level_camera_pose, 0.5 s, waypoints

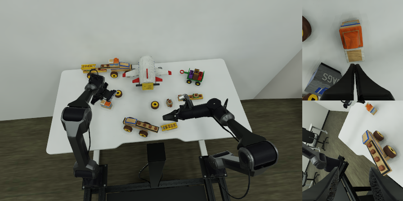R 70 774 355, -89 46 2, 41 77 49, 45. L -311 927 545, -19 98 9, -43 0 -90, 1. Camera 1007, -1 87 50, 100 1 0
R518693339411546502541577549045 L422732386481598509457500410001

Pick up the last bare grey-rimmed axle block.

R527719354454589503584542534045 L422732386481598509457500410002
